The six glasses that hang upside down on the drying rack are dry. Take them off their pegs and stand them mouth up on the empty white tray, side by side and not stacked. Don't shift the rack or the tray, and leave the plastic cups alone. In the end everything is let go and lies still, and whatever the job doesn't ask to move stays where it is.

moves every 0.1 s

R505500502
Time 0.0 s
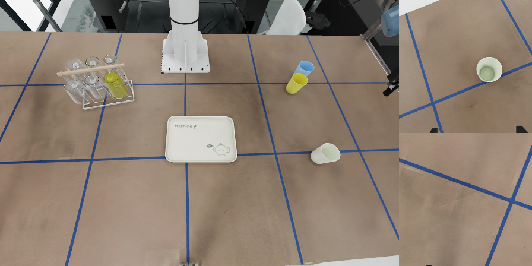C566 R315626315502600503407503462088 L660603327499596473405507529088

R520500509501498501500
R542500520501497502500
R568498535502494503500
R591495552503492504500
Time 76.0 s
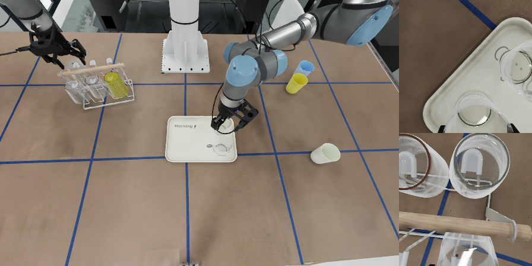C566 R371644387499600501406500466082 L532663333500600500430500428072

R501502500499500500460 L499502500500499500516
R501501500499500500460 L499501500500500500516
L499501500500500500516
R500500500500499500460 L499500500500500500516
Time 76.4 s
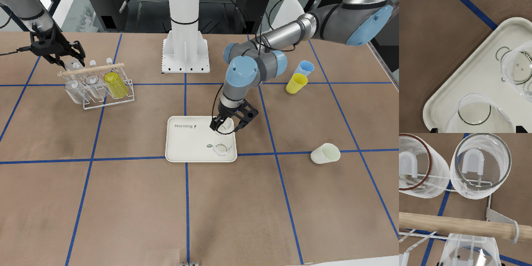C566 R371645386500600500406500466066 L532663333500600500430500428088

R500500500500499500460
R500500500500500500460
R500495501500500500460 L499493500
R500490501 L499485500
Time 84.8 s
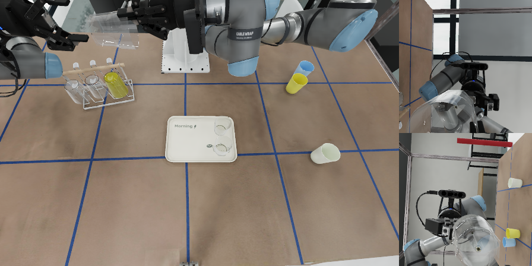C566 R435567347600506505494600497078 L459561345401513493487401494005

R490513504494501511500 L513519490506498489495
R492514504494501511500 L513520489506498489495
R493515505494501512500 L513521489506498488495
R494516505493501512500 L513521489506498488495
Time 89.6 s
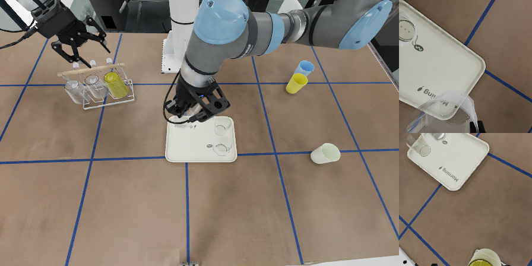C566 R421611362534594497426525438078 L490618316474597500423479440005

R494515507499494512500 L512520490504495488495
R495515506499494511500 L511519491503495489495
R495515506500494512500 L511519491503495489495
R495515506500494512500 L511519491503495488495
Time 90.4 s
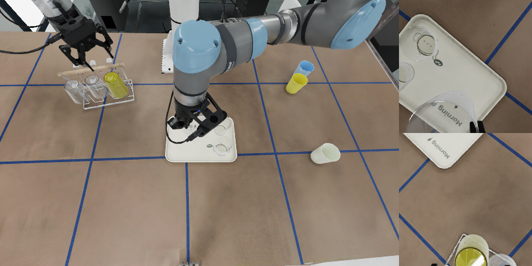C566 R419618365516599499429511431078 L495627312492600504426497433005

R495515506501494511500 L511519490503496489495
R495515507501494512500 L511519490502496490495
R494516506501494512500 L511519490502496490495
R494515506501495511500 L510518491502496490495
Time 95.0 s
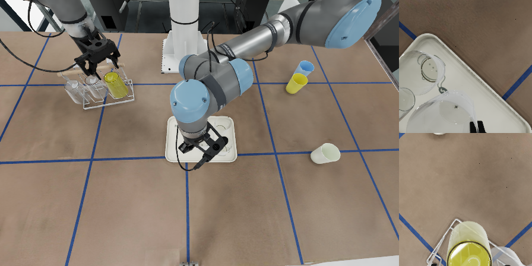C566 R415634370500600501434501425078 L504647303507599507431510429005

R499513501 L499514500
R499514501 L499515501
R499513501 L499514501
R499511501 L500512501
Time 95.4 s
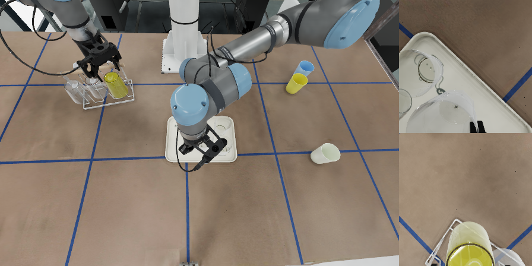C566 R415638370500600501434501425078 L504651303507599507431510429005

R499510500 L500511501
R500509500 L500510501
R500509500 L500510501
R500508500 L500509500
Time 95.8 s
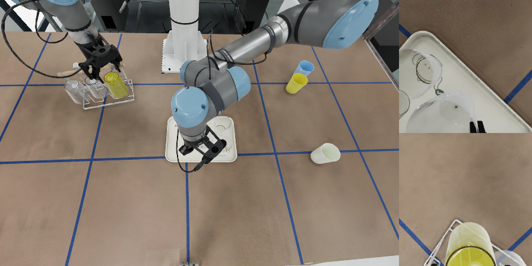C566 R415640370500600501434501425078 L504653303507599507431510429005

R500507500 L500509500
R500507500 L500508500
R500506499 L499507501
R500506499 L499506501
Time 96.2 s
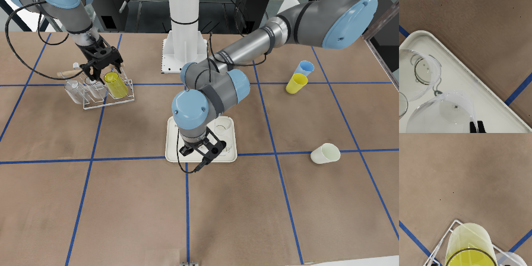C566 R415641370500600501434501425078 L504654303507599507431510429005

R500505499 L499506501
R500505500 L499506501
R500504500 L499505501
R500504500 L499505501
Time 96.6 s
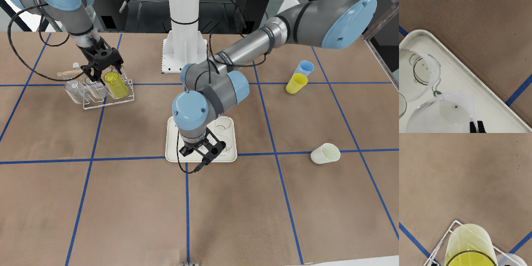C566 R415643370500600501434501425078 L504656303507599507431510429005

R500504500 L499505501
R499504500 L499505500
R499504500 L499505500
R499504499 L499505500
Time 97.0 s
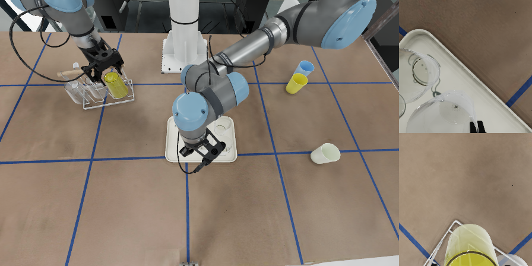C566 R415644370500600501434501425078 L504657303507599508431510429005

R500504499 L498504501
R500504499 L498504501
R500503499499500500460 L498503501499500500527
R500502500499500500460 L498502501499500500527
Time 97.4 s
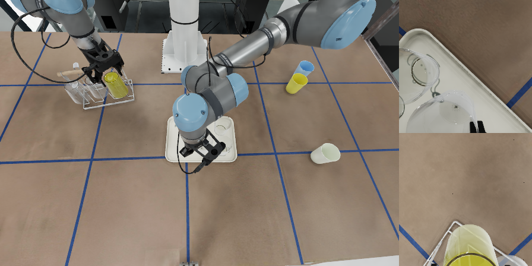C566 R415645370500600501434501425078 L504658303507599507431510429005

R500501500499500500460 L498501500500500500527
L499501501500500500527
R500500500500500500460 L499501501500500501517
R500500500500500500460
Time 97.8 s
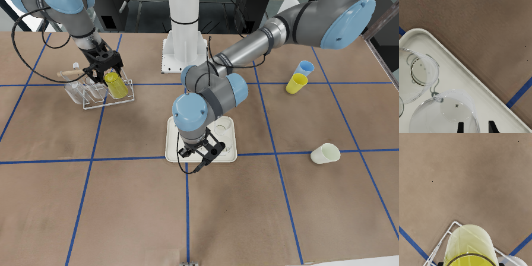C566 R415645370500600500434500425064 L504658303507599507431510429032

R500500500500500500460
R500500500500500500460
hold
R502495500 L500492500
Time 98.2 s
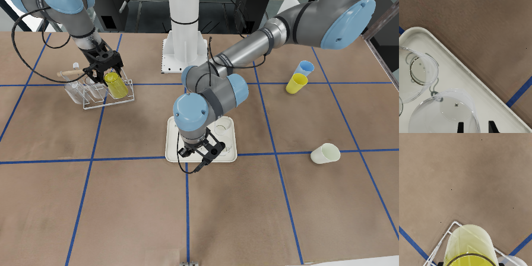C566 R415645370500600500434500425064 L504658303506600507431510429032

R504490499 L500485500
R504475499 L500466500
R504461499 L501448499
R503451499 L496433502499502506500
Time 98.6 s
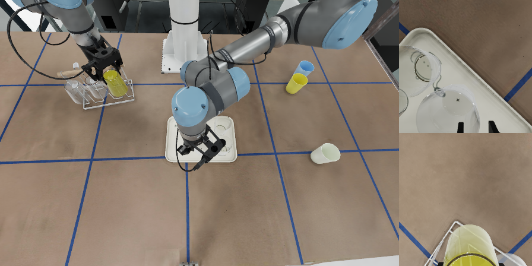C566 R416640370500600500434500425064 L503652304506600507430509429032

R502444499 L490423507497505513500
R501441500 L480421516496508519540
R501440500 L471422523495510523540
R502444498499503493490 L471434524494511525540
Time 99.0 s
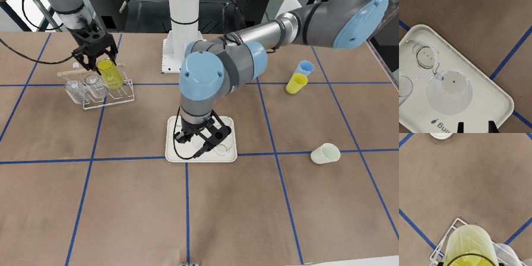C566 R416627370500600500434500425064 L499634307493600504426497433038

R503448497499507485490 L472445522493511526540
R507454492499511479490 L476456519492510526540
R510458488499513474490 L478462517492510527530
R515463482500515471490 L479465516491510527516
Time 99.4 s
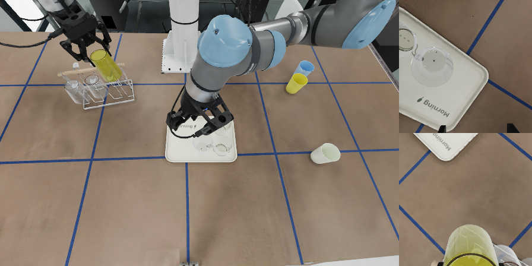C566 R418616368515599499429510431064 L492622312471596500423477440076

R518467478501515470490 L480466515491510527516
R519471475502515470490 L481467515491509526508
R520473473503515470490 L481467515490509526500
R520474473505515469490 L481468515490509526500
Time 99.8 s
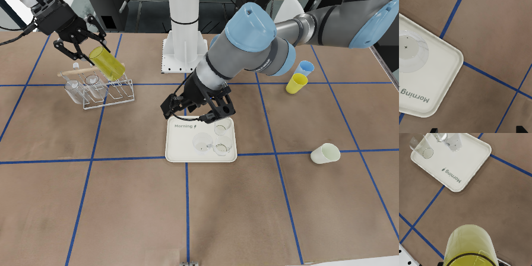C566 R423608362539592497425530440064 L487615316450587496427455449088

R520474472506514469490 L481468515490508526500
R520474472508514469490 L481468515490508526500
R519474472509513469490 L481468515490508526500
R519474472510512470490 L481469516490508526500
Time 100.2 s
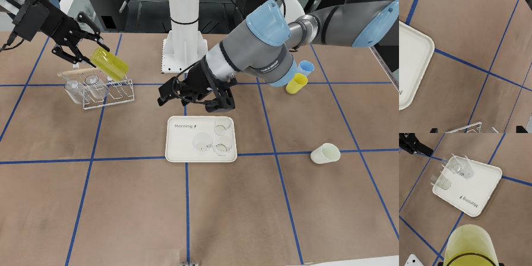C566 R429602356561579496430552452064 L482606320432573493435436459088

R520474472511511470490 L481470515489508526500
R520474473513509470490 L481470515489507526500
R520474473513508469490 L481470515489507526500
R520474473515507469490 L481470515489507526500
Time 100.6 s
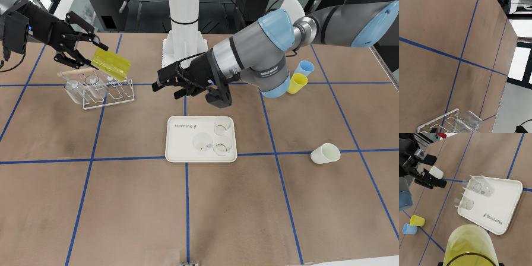C566 R434596349579561497442573464064 L477599323417556492449420470088

R519474472515506469490 L481469515488507526500
R519474472516505470490 L481469515488506526500
R519474472516504470490 L479467515488506527500
R520474472517502470490 L479467515487506527500
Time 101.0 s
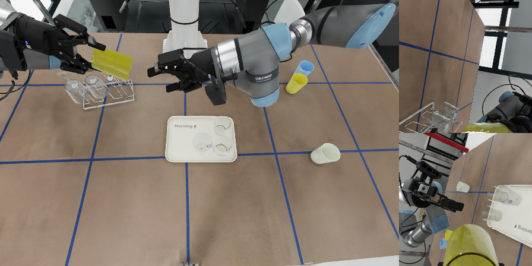C566 R439591342592539500461590478064 L473592327407536492466408481088

R520474472517501470490 L479467515487505527500
R520473472517499470490 L480467515486505527500
R520473472517498470490 L480467516486504526500
R517477477514498475490 L483472513488503522500
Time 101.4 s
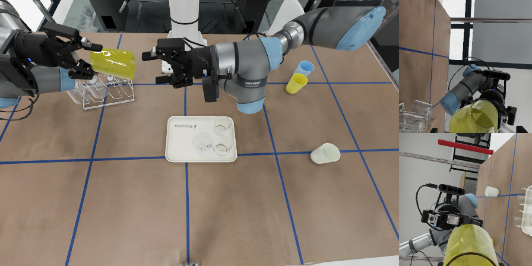C566 R444584336599515503485598491064 L468585331401514493487401493088

R514481481512498479490 L486477510490502518500
R509487488508498486490 L490484506494501512500
R505492492505499492490 L493490503496501508500
R503495496503499496490 L496494501498500504500
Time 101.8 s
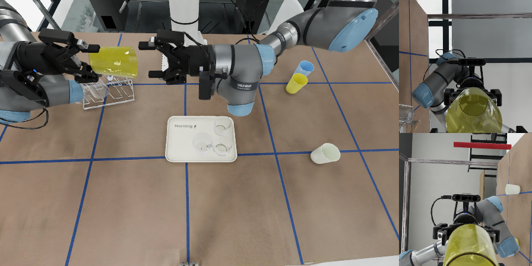C566 R446581332600502505498600499064 L466581333400502494498400499088

R502498498 L497496500
R501499499 L498497499
L498498499
L498498499
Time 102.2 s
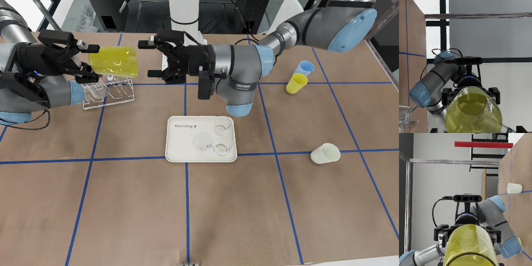C566 R446581332600501506499600501064 L465580333400500494500400500088

L498499499
hold
hold
hold
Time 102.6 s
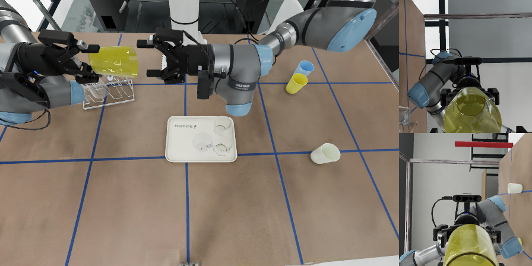C566 R447581332600501506499600501064 L465580333400500494500400500088

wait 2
R502500500 L499501500
R503499500 L498502500
R504499500 L496502499
R505499501 L496502499
R505499501 L496502499
R505500501 L496501500
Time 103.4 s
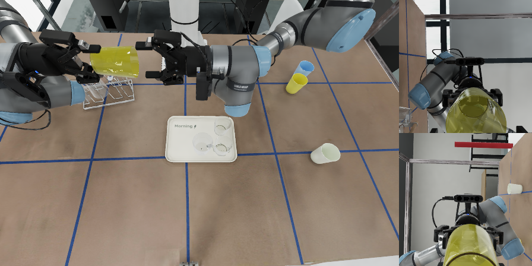C566 R447581331600501506499600500064 L464581333400500494500400500088

R505500501 L496500500
R505500501 L496500500
R505500501 L496499500
R505500501 L496499500
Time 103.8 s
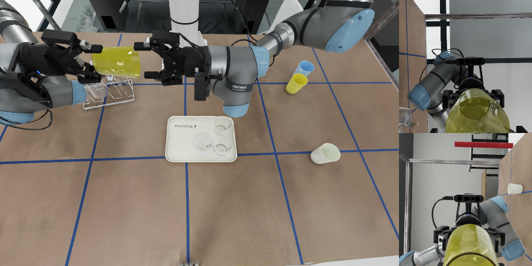C566 R448581332600501506499600500064 L463581333400500494500400500088

R505500501 L496499500
R505500501 L496499500
R505500501 L496499500
R505500501 L497499500
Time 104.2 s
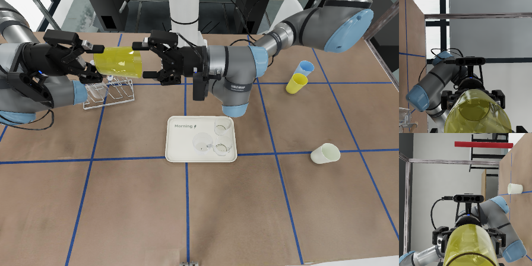C566 R449581332600501506499600500064 L462581333400500494500400500088

R505500501 L496499500
R505500501 L496500500
R505500501 L496500500
R504500501 L497500500
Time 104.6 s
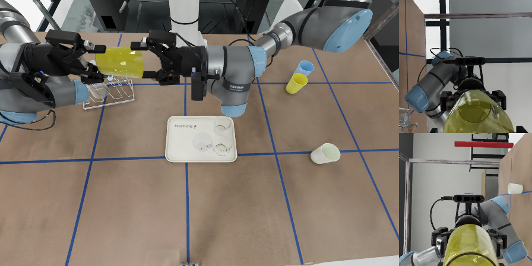C566 R450581332600501506499600500064 L461581333400500494500400500088

R503500501 L498499500500500500460
R502499501 L499499500500500500460
L499499500500500500460
hold
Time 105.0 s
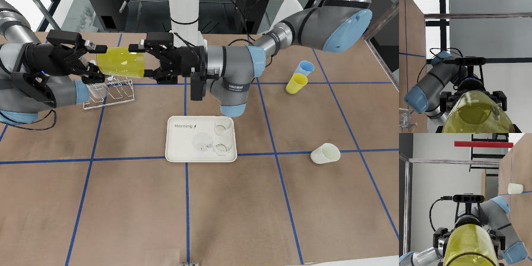C566 R451581332600501506499600500064 L461581333400500494500400500076

L500500500500500500460
L500500500500500500460
L500500500500500500460
R500500501500500499514 L500500500500500500460
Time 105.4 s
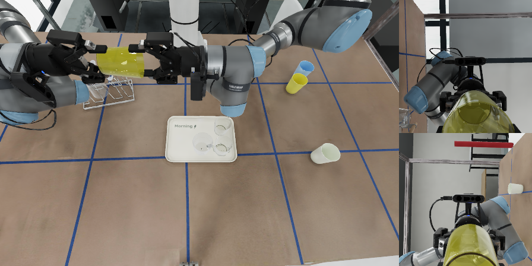C566 R451581332600501506499600500064 L461581333400500494500400500075

R500500501500500499510
R500500501500500499510
R499500501500500500510 L501500500
R493500500500500500510 L507500500
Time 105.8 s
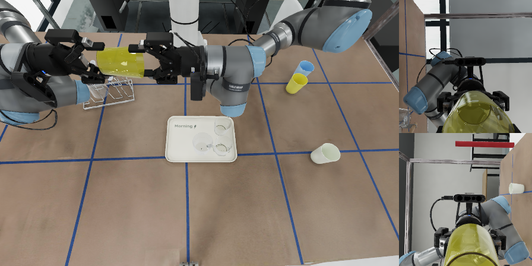C566 R451580332600500506500600500076 L461581333400500494500400500075

R487500500 L513500501
R481501499 L519501501
R482500499 L518501500
R481503501500501504500 L519505500502499496490
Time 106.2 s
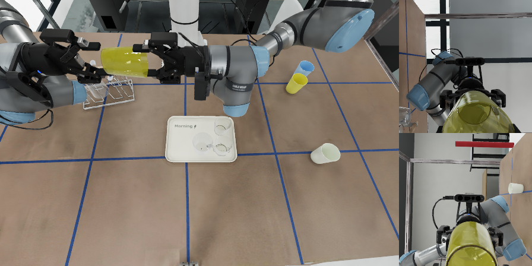C566 R448581332600500506500600500074 L463581333400500494500400500075

R481506502501501508500 L519509500504498492490
R480508504502502512500 L520513499506497488490
R483508504502502511500 L517511499506498488490
R483510506502502512500 L517514499506497487490
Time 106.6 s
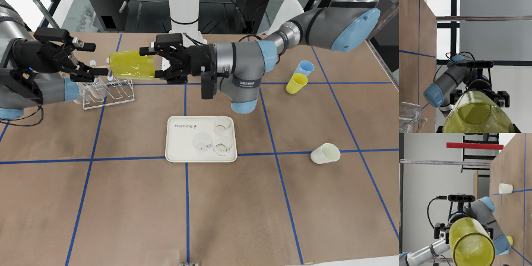C566 R444582333600508505492600502074 L467583333401508493492400496075

R484512507502502513500 L516516499507497486490
R484514509502503515500 L516519499507496484490
R486512507502502513500 L514516499506497487490
R486513508502503513500 L514517499507496486490
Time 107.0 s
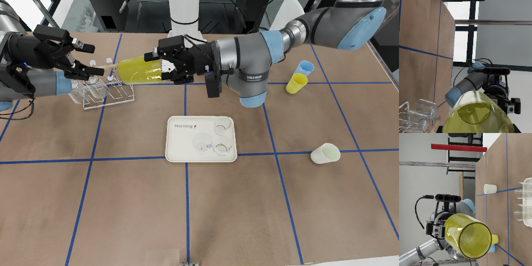C566 R440585335598519503481598503074 L470587333403520491481402490075

R485514509502503514500 L514518499507496486490
R484515510502503515500 L515520499507495484490
R486513508501502513500 L514517499506496486490
R486513509502502513500 L514518499506496486490
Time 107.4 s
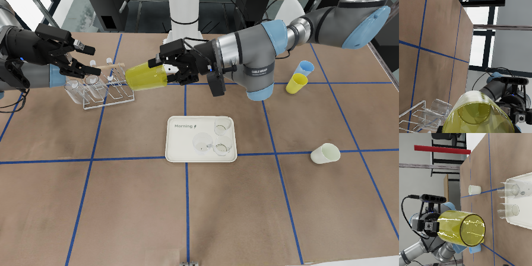C566 R437589337595530501470595505074 L473591333406533489469406483075

R485514509502503513500 L515518499506495486490
R485515510502503514500 L516520499507495485490
R486513508501503512500 L514517499506496487490
R486513509501503513500 L514517499506495486490
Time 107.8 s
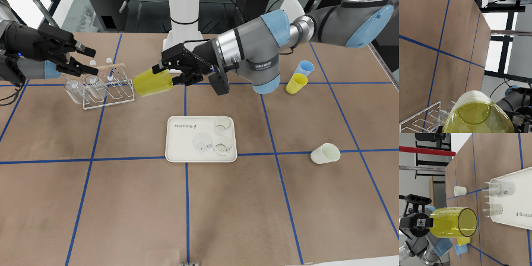C566 R434592339592540500460591507074 L476596333411544488460411477075

R485514509501503514500 L514518499506495485490
R484515510502503515500 L515519499506495484490
R486513508502502513500 L514517499505495487490
R486513509502502513500 L515517499505495486490
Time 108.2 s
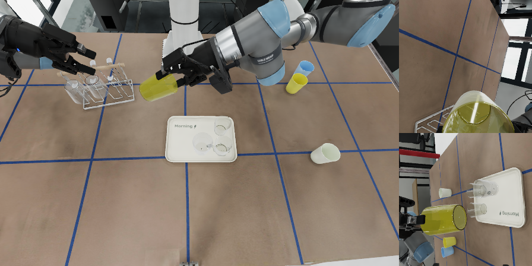C566 R431595341587550498450586509074 L478600333417555487450418471075

R485514509502502514500 L515518499506495486490
R484515510502502515500 L516519499506495485490
R487513509501502512500 L514517500505495487490
R486514509501502513500 L514517500505495486490
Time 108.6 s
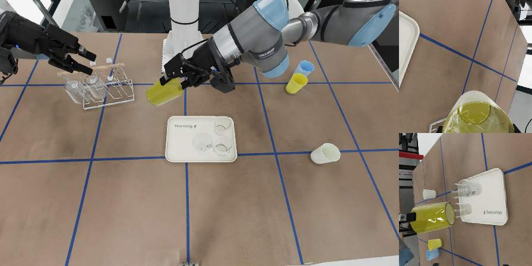C566 R428598343580560497441580511074 L481604333425565486443426465075

R486514510502502513500 L515518500505495486490
R485515511502503514500 L515520500506494485490
R487513509502502512500 L513517500505495487490
R486514510502502513500 L513518500505495486490
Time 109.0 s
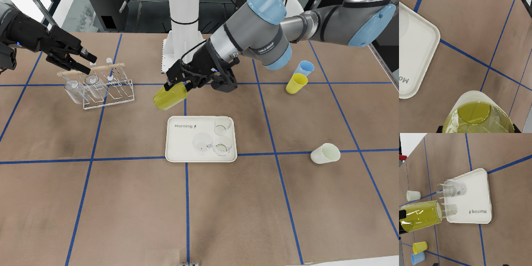C566 R425602345573568497433573513074 L485609333434574486436435459075

R486514510502502514500 L513517500505495486490
R484515511502502515500 L513518500506494485490
R486513509501502513500 L511515501505495487490
R486513510501502513500 L512516501505495487490
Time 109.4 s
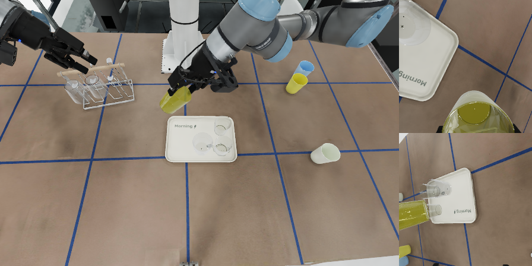C566 R421605348565576496425565515074 L488613333444582487431445453075

R485514510502502513500 L512516501505495486490
R485515511502503514500 L513518500505494485490
R487513509502502512500 L511515500504495487490
R486514510502502513500 L512516500504494486490
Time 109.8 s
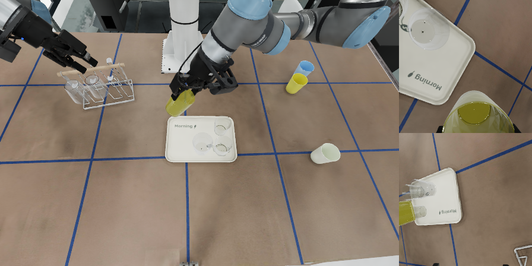C566 R418608350556582496419556517074 L491617333454588489427455448075

R485514510502502514500 L513516501505494486490
R484515511502503515500 L514517501505494485490
R486513509502502513500 L512515501504495487490
R486513510502502513500 L512515501504494486490
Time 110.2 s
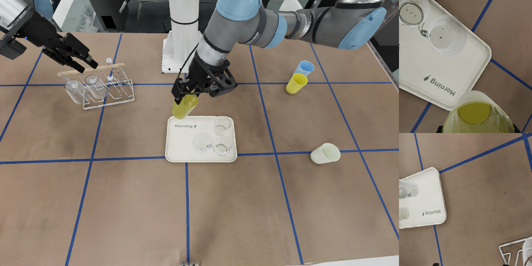C566 R415612352546588496414546519074 L494621333465593490425466442075

R485514510502502514500 L512517500505494486490
R484514511502503515500 L514519500505493485490
R486512509502502513500 L512516500504494487490
R486513510502502513500 L512517500504494486490
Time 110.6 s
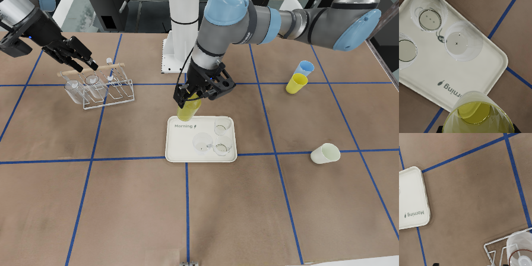C566 R411615354536593497409536522074 L496625333477597492425477437075

R485513510502502513500 L513517500504493485490
R485514511502503514500 L514518500504493484490
R487512509502503512500 L512516500504494486490
R486513509502503513500 L512516500503494487490
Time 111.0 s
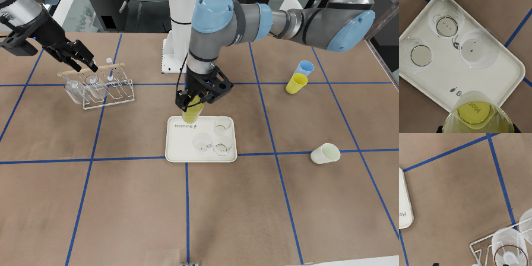C566 R408618357526597498406525524074 L499629333489599495427489433075

R486513510502503514500 L512517500503494488490
R485514511502503515500 L513518500503494488490
R487512509502502513500 L511516500502495490490
R486512510502502513500 L512516500502496493490
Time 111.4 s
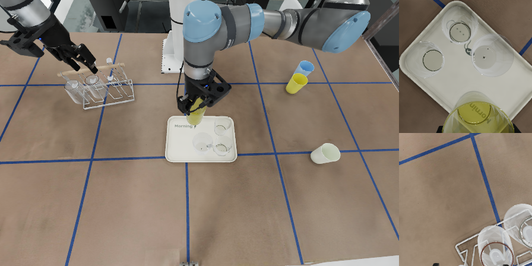C566 R405621359514599499405514527074 L502634333499600497429497429075

R486512509502502513500 L511516500501498495490
R486512510502503513500 L511516500
R487512509501503512500 L511516500
R488512508501502509500 L512517500
